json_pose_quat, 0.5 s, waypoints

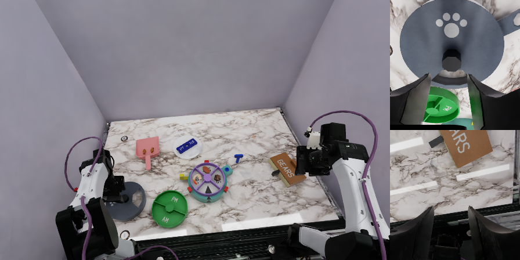R 219 -371 208, 42 -8 -91, -17 -98 1, 48. L 246 380 91, -2 20 -98, 100 4 -1, 51. Camera -100 73 882, 65 -4 -76, -9 -100 -2
{"right": {"position": [0.219, -0.371, 0.208], "rotation": [0.022, 0.972, -0.084, 0.216], "gripper": 0.048}, "left": {"position": [0.246, 0.380, 0.091], "rotation": [0.079, -0.691, -0.715, -0.067], "gripper": 0.051}}

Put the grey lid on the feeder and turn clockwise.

{"right": {"rotation": [0.022, 0.973, -0.084, 0.216], "gripper": 0.049}, "left": {"position": [0.248, 0.379, 0.054], "rotation": [0.075, -0.690, -0.717, -0.072], "gripper": 0.050}}
